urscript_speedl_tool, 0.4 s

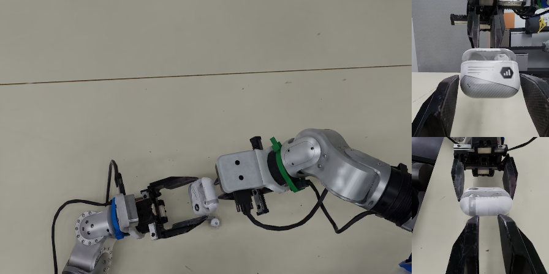R 25 777 149, -67 72 -15, -25 -4 97, 14. L -15 810 139, 92 -32 22, 24 3 -97, 54. Camera 940, 0 96 28, 100 0 0

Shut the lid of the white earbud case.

speedl(in_tool([0.018, -0.001, 0.006, 0.00, 0.00, 0.00]), a=5) # right
rq_move(210) # right
speedl(in_tool([0.000, 0.000, 0.000, 0.00, 0.00, 0.00]), a=5) # left
rq_move(216) # left
